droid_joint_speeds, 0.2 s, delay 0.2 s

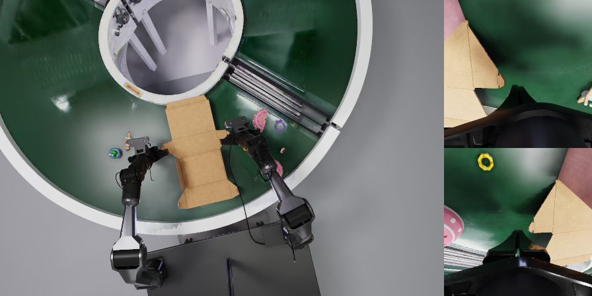R joints 15 119 -90 11 44 6, 477 -170 70, 38 19 -91, -5 98 19, 0. L joints -11 121 -94 -13 46 -1, 489 161 70, 46 -17 -87, 9 99 -15, 0. Camera 380 -85 1189, 4 -2 -100, -26 -97 1

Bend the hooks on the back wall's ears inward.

[0.01, 0.01, 0.00, 0.00, -0.02, 0.01, 1.00, 0.00, 0.01, 0.01, 0.00, -0.02, 0.00, 1.00]
